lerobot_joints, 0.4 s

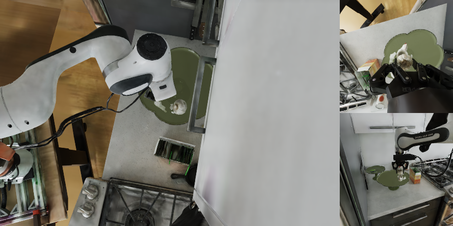R joints -3 27 14 -75 -6 104 50, 700 90 187, 2 1 -100, 65 76 2, 55. Camera 669 -170 1071, 5 18 -98, 97 -25 0
{"j1.pos": -3.1, "j2.pos": 26.8, "j3.pos": 13.7, "j4.pos": -74.8, "j5.pos": -6.4, "j6.pos": 103.6, "j7.pos": 50.4, "grip.pos": 63}

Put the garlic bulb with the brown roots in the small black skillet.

{"j1.pos": -12.1, "j2.pos": 16.0, "j3.pos": 12.9, "j4.pos": -87.2, "j5.pos": 1.1, "j6.pos": 112.1, "j7.pos": 46.3, "grip.pos": 18}
